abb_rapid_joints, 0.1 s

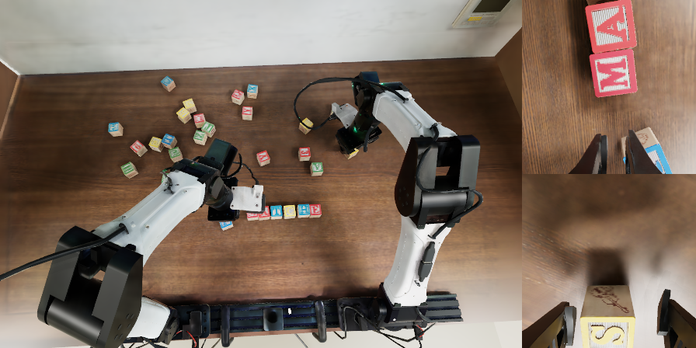R joints 0 130 99 -59 0 -26, 439 -249 30, 2 0 -100, 46 -89 1, 57. L joints -25 97 57 -44 14 69, 257 86 61, -1 -27 -96, -100 5 0, 15. Camera 70 25 794, 36 -1 -93, -4 -100 0
T_ROB_R: MoveAbsJ [0.5,130.0,99.3,-58.9,0.2,-26.2], vmax, fine, tool0;
T_ROB_R: g_MoveTo 57.0;
T_ROB_L: MoveAbsJ [-25.1,96.6,57.4,-44.2,13.8,69.0], vmax, fine, tool0;
T_ROB_L: g_MoveTo 14.6;

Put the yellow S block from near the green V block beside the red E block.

T_ROB_R: MoveAbsJ [0.3,130.1,97.2,-58.2,0.2,-26.3], vmax, fine, tool0;
T_ROB_R: g_MoveTo 58.4;
T_ROB_L: g_MoveTo 14.5;
